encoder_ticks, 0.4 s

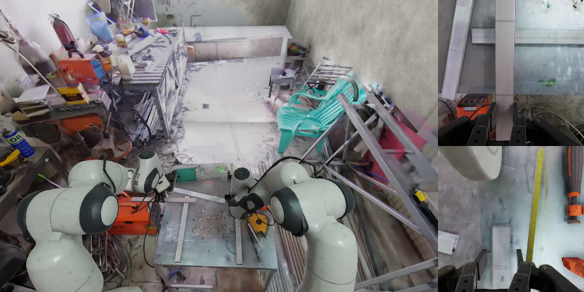R joints 5 29 13 -127 -28 162 41, 551 -111 17, 17 0 -99, 2 -100 1, 44. L joints 14 17 -16 -130 9 144 82, 534 292 83, -3 0 -100, -100 1 3, 26. Camera -75 -44 1107, 70 3 -71, 2 -100 -2
2102,2381,2193,609,1732,3888,2510,44,2212,2242,1869,572,2150,3691,2985,26

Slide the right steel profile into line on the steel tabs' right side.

2074,2310,2242,586,1782,3837,2443,44,2217,2098,1843,377,2097,3766,2993,0
